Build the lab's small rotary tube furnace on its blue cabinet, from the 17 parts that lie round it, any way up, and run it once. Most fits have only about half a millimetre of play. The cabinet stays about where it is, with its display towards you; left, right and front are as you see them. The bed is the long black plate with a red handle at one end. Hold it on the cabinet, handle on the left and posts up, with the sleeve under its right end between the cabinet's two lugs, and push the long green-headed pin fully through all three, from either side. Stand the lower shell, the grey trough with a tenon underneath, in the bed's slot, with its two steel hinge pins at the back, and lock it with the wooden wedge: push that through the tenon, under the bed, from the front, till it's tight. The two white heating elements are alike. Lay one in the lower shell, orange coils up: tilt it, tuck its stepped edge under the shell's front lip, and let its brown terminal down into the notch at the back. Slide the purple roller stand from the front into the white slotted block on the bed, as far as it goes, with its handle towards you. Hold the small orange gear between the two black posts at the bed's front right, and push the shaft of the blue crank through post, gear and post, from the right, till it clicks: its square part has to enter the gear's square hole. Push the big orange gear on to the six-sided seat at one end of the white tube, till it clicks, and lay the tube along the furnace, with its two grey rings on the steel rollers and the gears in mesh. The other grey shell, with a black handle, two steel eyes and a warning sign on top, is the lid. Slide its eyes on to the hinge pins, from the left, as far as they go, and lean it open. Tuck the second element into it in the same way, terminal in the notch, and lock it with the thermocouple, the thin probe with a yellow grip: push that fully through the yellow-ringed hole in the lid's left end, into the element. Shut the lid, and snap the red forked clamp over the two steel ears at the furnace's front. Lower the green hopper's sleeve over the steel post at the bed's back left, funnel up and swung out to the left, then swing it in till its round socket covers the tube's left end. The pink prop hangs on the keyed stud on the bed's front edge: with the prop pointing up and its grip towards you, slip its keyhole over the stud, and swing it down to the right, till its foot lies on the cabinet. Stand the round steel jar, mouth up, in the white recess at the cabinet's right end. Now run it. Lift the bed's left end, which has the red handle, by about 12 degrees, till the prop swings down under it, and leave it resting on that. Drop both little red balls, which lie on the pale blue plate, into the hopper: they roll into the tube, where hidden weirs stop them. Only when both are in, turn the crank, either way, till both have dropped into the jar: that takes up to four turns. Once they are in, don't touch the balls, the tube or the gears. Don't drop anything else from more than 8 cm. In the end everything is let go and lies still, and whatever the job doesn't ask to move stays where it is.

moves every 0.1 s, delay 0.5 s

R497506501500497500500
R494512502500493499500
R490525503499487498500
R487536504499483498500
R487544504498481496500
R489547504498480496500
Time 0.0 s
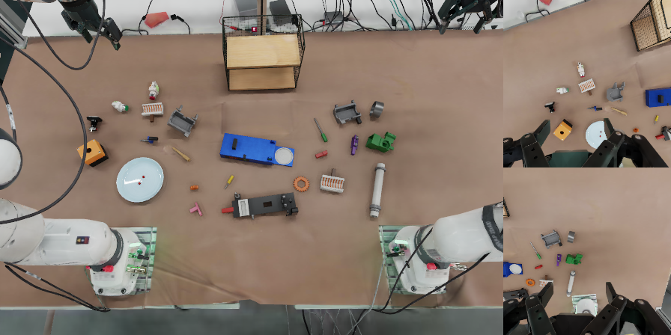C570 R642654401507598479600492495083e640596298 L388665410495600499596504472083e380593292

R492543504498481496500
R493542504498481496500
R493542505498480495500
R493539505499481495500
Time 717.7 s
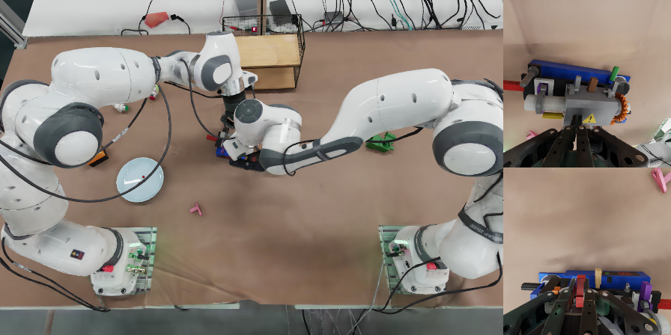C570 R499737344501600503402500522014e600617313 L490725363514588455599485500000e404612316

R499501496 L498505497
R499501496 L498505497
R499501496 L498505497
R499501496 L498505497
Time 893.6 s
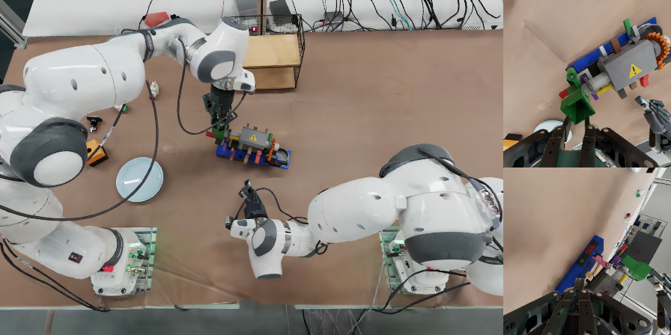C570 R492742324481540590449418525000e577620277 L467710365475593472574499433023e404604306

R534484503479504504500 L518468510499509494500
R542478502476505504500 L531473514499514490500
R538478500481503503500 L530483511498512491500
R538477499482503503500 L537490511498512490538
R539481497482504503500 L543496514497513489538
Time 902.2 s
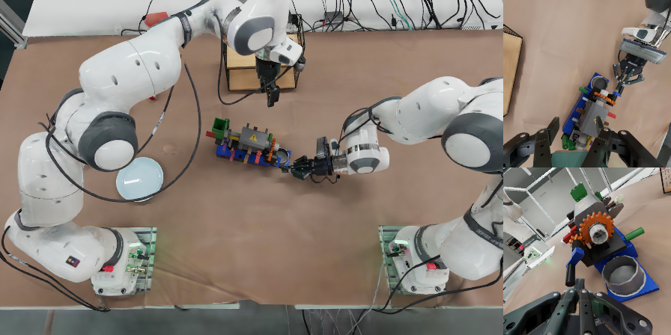C570 R525749336406535504523554581000e610610312 L511698381500598480530481407060e419625320

R505473503
R506477508
R506479512
R509480518
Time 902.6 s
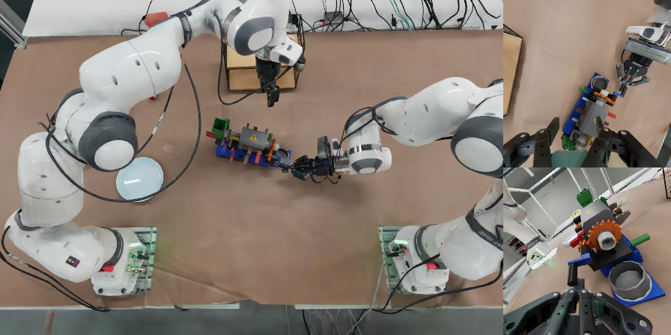C570 R525744335406533504522553582000e612607308 L511698381500598480530481407060e419625320

R512479523
R513485527
R513491530
R510504525
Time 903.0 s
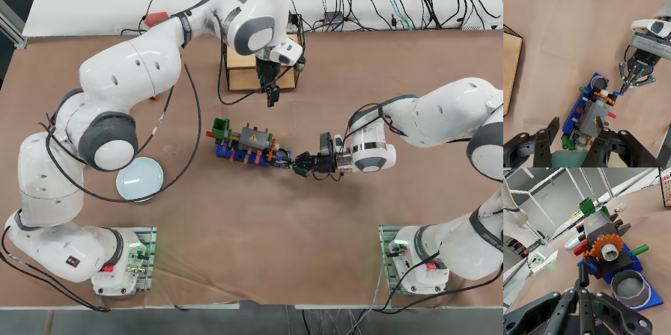C570 R525738337406533506523552582000e614603304 L511698381500598480530481407060e419625320

R507515521
R502526514
R499533509497498500500
R497532506498497500500
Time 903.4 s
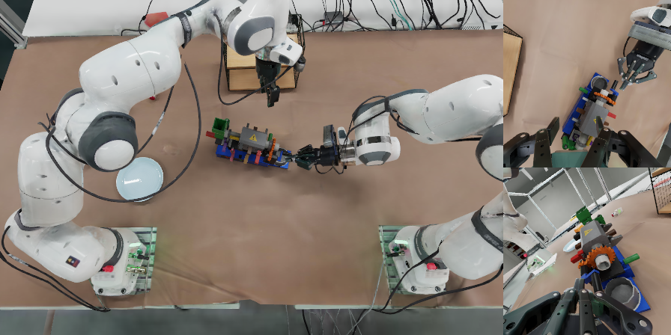C570 R528734343406533506524552582000e617602303 L511698381500598480530481407060e419625320

R495528501499497501500
R494522498499497501500
R494517496
R495512497
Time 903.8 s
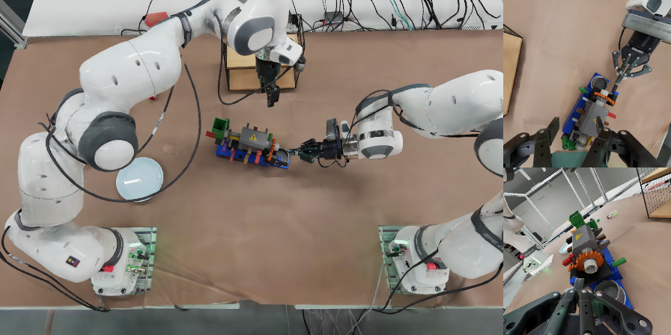C570 R531735348406534508526552582000e617603305 L511698381500598480530481407060e419625320

R493508496
R492507495
R491507494
R491507492
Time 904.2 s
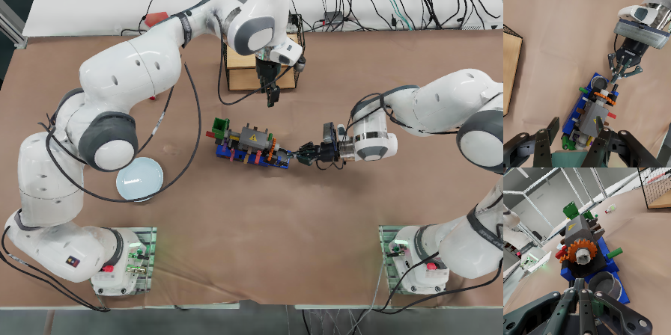C570 R530742348407535506525553581000e615607310 L511698381500598480530481407060e419625320

R492508493
R493507495
R495506498
R495505500
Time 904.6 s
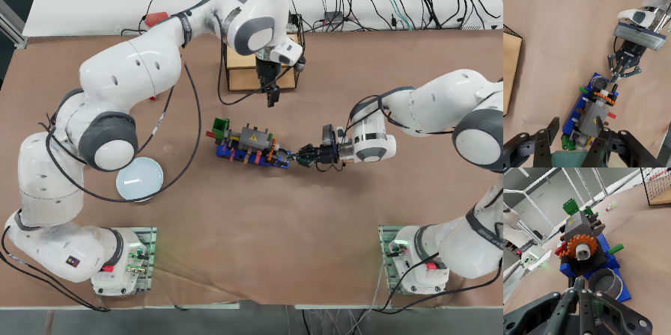C570 R530744347407535505525553581000e614608311 L511698381500598480530481407060e419625320

R496504500
R495504501
R495504501
R496504501
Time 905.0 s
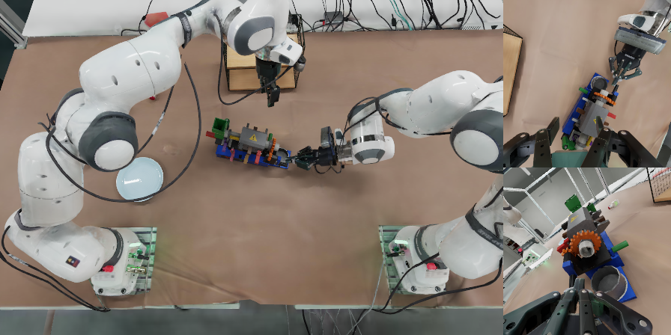C570 R529745344407535504524553581000e613609311 L511698381500598480530481407060e419625320

R497503501
R498502502
R499500503
R500499503
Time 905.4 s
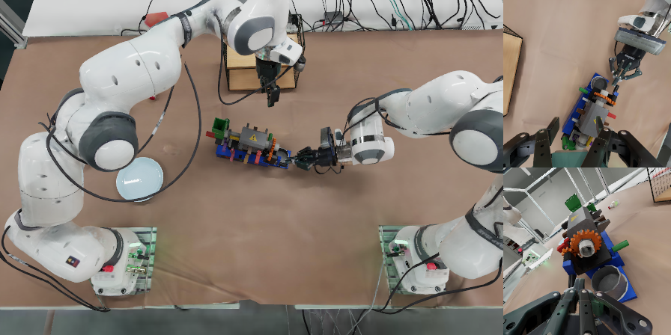C570 R529745344406535504524553581000e613609312 L511698382500598480530481407060e419625320

R501498502
R501498501
hold
hold
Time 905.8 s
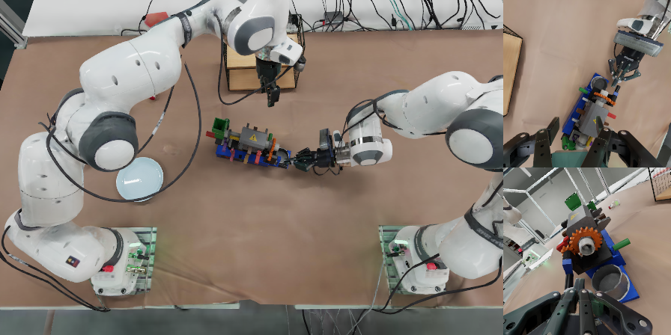C570 R528746344406534504523554581000e612610313 L511698382500598480530481407060e419625320

hold
hold
hold
hold
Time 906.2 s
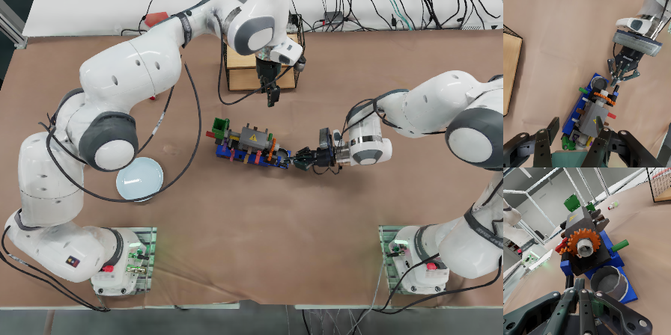C570 R528746345406534505523554581000e612610313 L511698382500598480530481407060e419625320

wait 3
R498505492
R495511484501500500500
R494511479
R494511475
R495505478
R496498482
R498491486
R500486489
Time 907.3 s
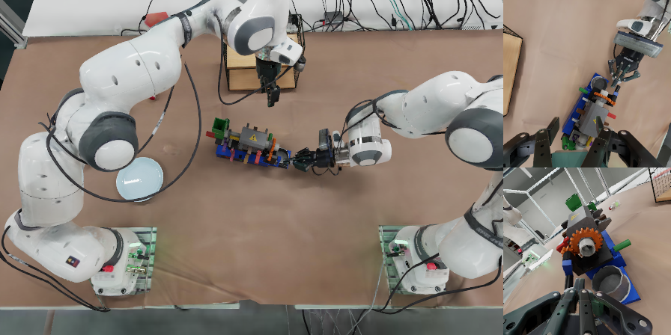C570 R527747343406534505523553582000e612610313 L511698382500598480530481407060e419625320

R502478491
R503472492
R504469493
R505469494
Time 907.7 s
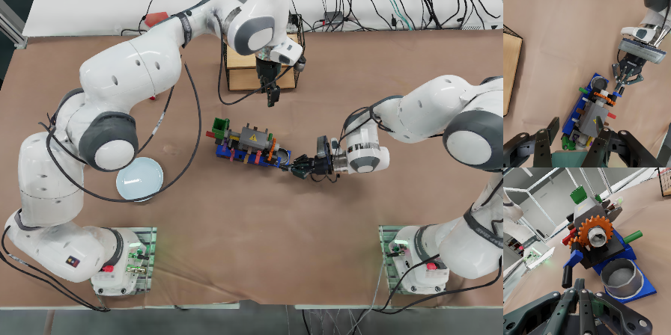C570 R525748337406534504523553582000e611611313 L511698382500598480530481407060e419625320

R506471498
R507475502498502499500
R508478507497501499500
R509481511497501498500
